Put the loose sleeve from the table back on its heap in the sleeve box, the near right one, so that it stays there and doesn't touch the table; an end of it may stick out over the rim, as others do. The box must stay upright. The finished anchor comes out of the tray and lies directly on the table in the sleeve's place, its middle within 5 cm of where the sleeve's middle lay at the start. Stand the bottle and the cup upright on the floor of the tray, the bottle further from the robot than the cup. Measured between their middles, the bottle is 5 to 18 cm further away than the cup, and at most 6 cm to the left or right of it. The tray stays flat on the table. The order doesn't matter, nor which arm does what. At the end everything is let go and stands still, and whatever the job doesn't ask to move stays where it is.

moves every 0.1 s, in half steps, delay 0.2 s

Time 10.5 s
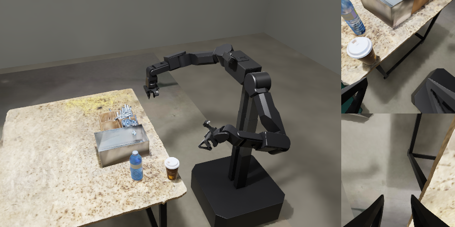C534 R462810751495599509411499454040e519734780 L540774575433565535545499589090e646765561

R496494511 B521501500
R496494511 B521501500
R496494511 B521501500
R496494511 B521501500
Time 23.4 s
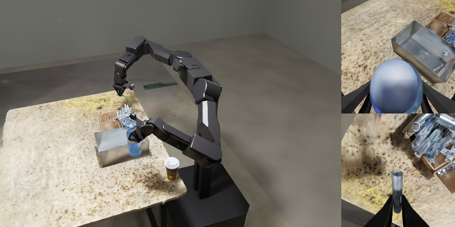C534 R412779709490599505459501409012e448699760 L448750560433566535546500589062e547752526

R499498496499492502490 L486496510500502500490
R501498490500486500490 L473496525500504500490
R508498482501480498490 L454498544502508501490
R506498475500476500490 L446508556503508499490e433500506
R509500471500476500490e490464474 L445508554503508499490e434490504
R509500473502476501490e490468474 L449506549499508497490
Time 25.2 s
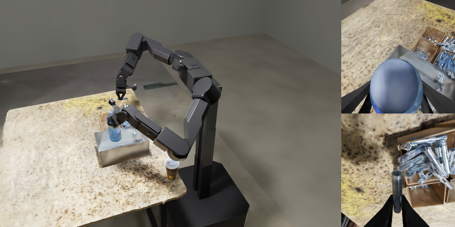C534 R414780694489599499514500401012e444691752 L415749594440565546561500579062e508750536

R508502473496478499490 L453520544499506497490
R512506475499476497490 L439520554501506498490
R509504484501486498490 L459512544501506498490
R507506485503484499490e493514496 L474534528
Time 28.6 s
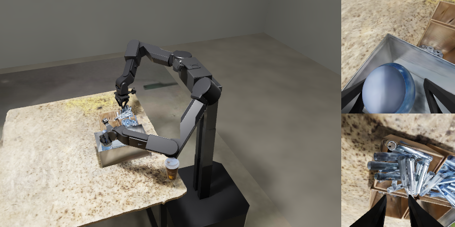C534 R417782680492600495559501420033e438700746 L402790608444564552568501573082e500762548

R514482448503476497500 L541470465e543502472
R511488451503476497500e484494459 L551478466498498499519e548506473
R511494457506476495500 L562488469499498496519
R508496450503476497500 L569490468497498495511
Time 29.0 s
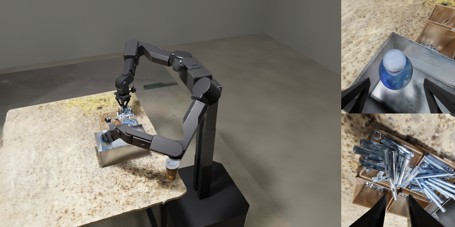C534 R422780672499600497572499431033e436697740 L408783601443565550567501575089e506761543

R511496451504476495500 L566494464495496494500
R510498455504478495500 L574500471497496495500
R509498452504478495500 L581508471496496492500
R504498468503486497500 L559510481498498493500
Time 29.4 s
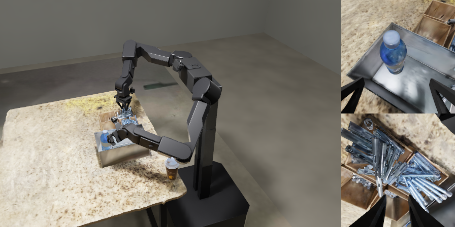C534 R424779663503600499583497444033e433697733 L420781594443567547564501576100e516760537

R504498468503486499500 L554504482497498495500
R510498463504480495500 L564506476498496493500
R513498452504476495500 L581510469496498492500
R506500466503486497500 L557510474495498494500
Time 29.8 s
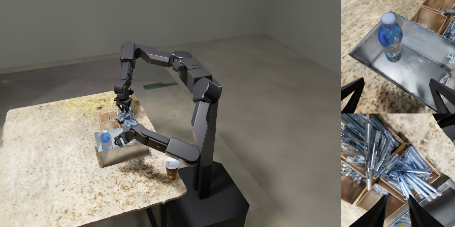C534 R427779657506600503589496455033e431696726 L431780590444570545563500578100e526759533

R508500467503486497500 L555506478495496494500
R512500462504482495500 L564504476498496493500
R516500450504478495500e495486437 L583508472497498491500
R509502465501486496500e498486453 L555508473496496492500
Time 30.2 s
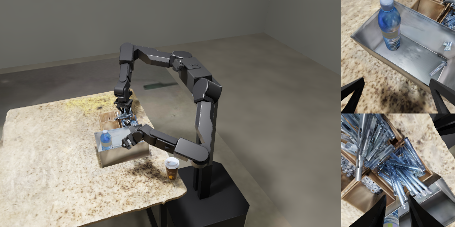C534 R428779651508599506594494467033e430696718 L442781585445572543561499579100e537755529

R507502471506486495500 L555506480498496493500
R506500468506482495500 L565504479498496493500
R510500455506478496500 L584508468494496492500e579458483
R510502470505486497500 L556506476495498494500e556470490
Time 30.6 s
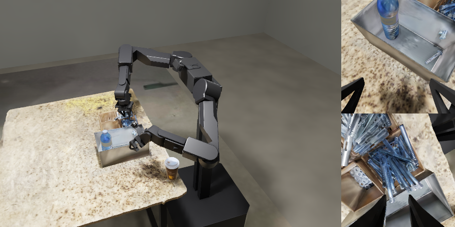C534 R431780644511599508597491479033e429695709 L453781580446575539558499581100e547750525

R510504469506486495500e503490451 L554506483498498493500
R517506466506482494500e504492440 L564504478499496491500
R518512457510478495500 L582508466495496490500
R510504469507486498500 L557506474494496492500
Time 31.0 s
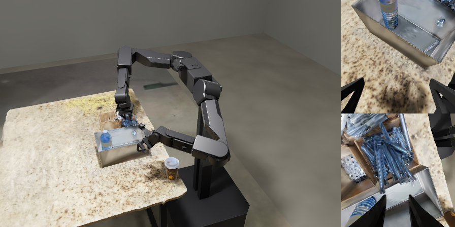C534 R434781637514598513599487492033e429695701 L463780575447577537556499583100e558742523

R512512468508490496500 L557506480497496491500
R521520467511486491500 L564502483500496494500
R532530453512482489500e515512414 L586510467494496487500
R523526467509488492500e512504435 L559506473493498489500
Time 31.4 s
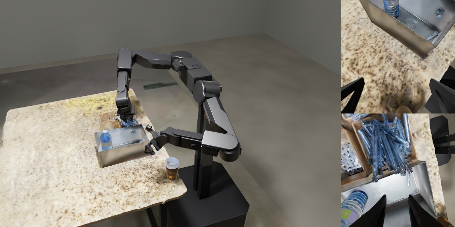C534 R436781631514597520599485503033e430695690 L474780570447578534553499585100e567728521

R516526476511490497500 L557506480495498490500
R521532475510490495500 L562504482500496494500
R531546468513488492500 L591510466492498485500
R530538478511490493500 L565512475492498485500
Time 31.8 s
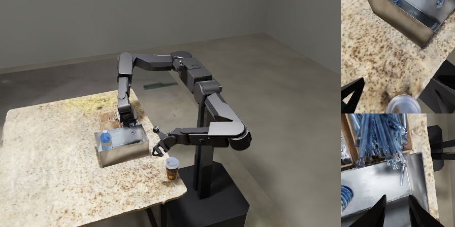C534 R441785624516595527597480510033e432698678 L483779565446579531551501586100e571707522

R518534485506496496500 L565516481497496484500
R510534495505498497500 L568512484501494490500
R512546495507498498500 L591512464493494483500
R518536495505494497500 L561508473494496487500
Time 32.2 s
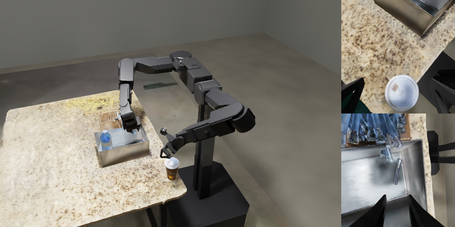C534 R445792620519593532596476514033e434704671 L495779560449582527549501587100e568686525

R515542499 L542534486497498491500
R507550504 L530550493497498495500
R510548507 L528550497501496492500
R513544506 L517540499500498494500
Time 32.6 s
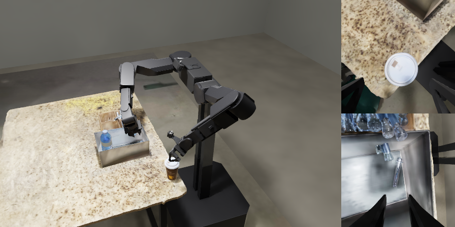C534 R447799620519592533596475515033e434709668 L503783556452585523547502588100e566678527

R508538502 L504530495
R509540505 L503530499
R511534506e500540500 L503526499
R508522502e499532504 L502518494
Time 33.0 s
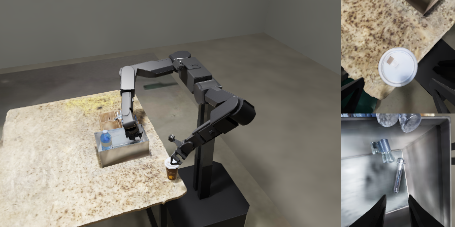C534 R448806620519592534595474515033e435714667 L504789557454586523546501589100e566684525

R513518498 L502512492
R503512497 L504510493
R501514498 L506508494
R504518501 L506508494
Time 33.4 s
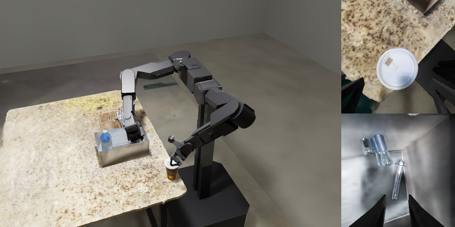C534 R449810621519592535595475516033e435719667 L503790557454586523546501589100e566686524

R505520504 L508508494
R505516504 L508508494
R504510501e499518504 L508508494
R502504501e499514504 L508508494
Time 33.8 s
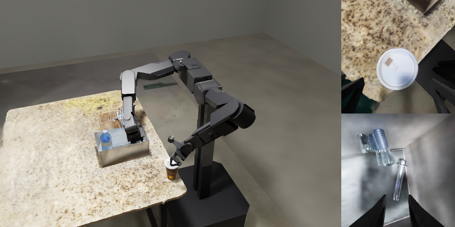C534 R450813621519592534595474516033e435721667 L503790557454586523546501589100e566686524

R507504498 L508508494
L508508494
L508508494
L506508494
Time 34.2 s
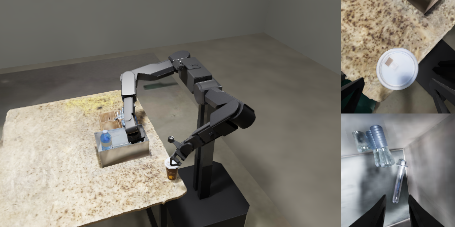C534 R450814621518592535595475517033e435722667 L504790557454586523546501589100e566686524

L504504495
L503502499
hold
hold
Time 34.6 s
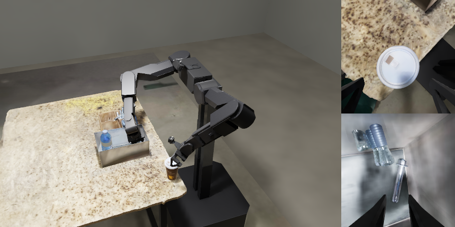C534 R450814621519592535595474516033e435723667 L504791557455586523546501589100e566688524

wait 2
R502510501 L497510503
R504522499500502500500 L492520504
R509532499501504498500 L484534512
R511536497 L478540510
R507532498 L478536510
R508524496 L479530506
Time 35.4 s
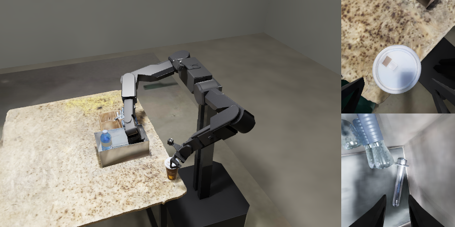C534 R451819621522592533595473513033e435726667 L502797558456587523547501588100e567695522

R508520496e506524496 L482526503
R509520499e507526498 L482524505
R514518494 L484518503
R512518495 L483514501
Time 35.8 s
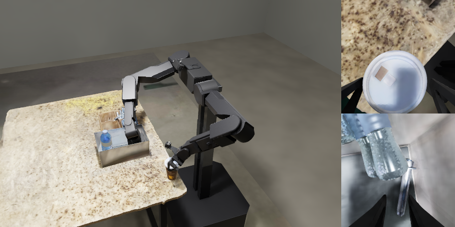C534 R450823622520591535596474513033e436730667 L500803560456587523546500589100e568706521

R512518495500500500476 L486506498499498502460
R511516497500500500476 L488500498501498503460
R515512498501498498486 L490494497499500502460
R515510500 L490494497499500502460
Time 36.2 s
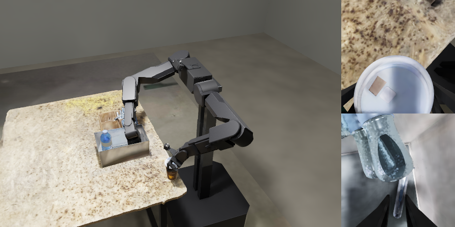C534 R450824621520592533596475511012e436731668 L498806561456587523546500589075e568711520

R516510501 L490494497499498502460
R515510500 L490494497501498503460
R515500500503496499489 L494482498
R515488500503498499489 L495468494
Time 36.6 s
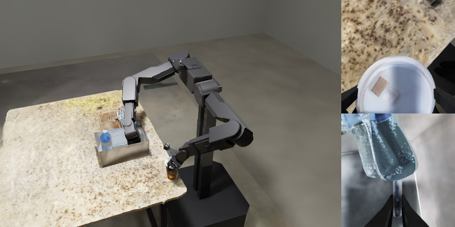C534 R450824621521592533596474512012e436732668 L498806561456587523546500589075e568710520

R511474497500496500489 L497450495
R505460497 L499436496
R497444495 L493414502
R487432494 L491400503
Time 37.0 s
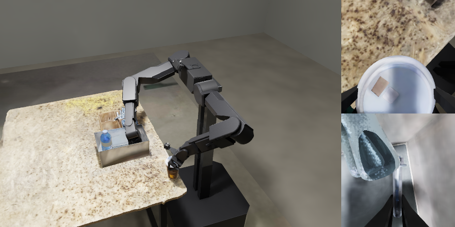C534 R452822621521591535596473512012e436730668 L500800559457587523545499589075e568702521

R488418492 L489388503496504505490
R490406493 L492388506498504506490
R488392490e496402501 L491388508498504506490
R486388491e501392498 L492388504
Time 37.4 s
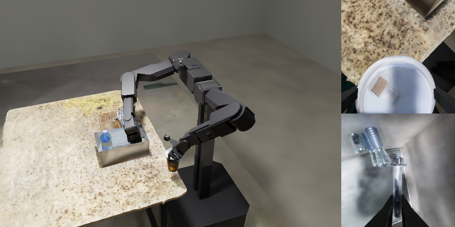C534 R450806620522591534595472511012e434718670 L499780559456587523545499589075e568681527

R480390498502494507490 L492398504
R489402501503496503490 L493408502
R496428501 L495434503
R493440496e515428492 L495450503
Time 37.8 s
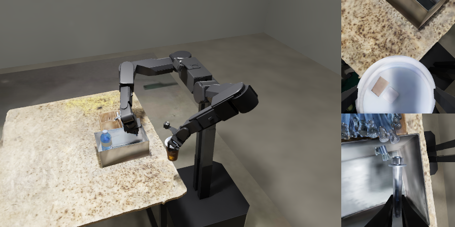C534 R447789620521591535596473511012e434705671 L499764559456587523545499589075e570667535

R498466499e515446486 L496470505
R489484507504494508490 L495480503
R506500502503494503490 L496488505
R508504502504496501490 L496488505
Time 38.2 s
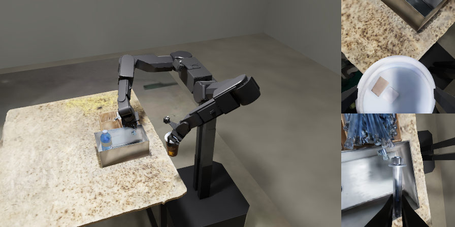C534 R445780618522592532596473511012e435697671 L499760559456587523546500589075e572662539

R508504502504494501490 L496488505
R510502503504494501490 L496488505
R508504502 L496488505
R508504502 L496488505
R508504502 L497492503
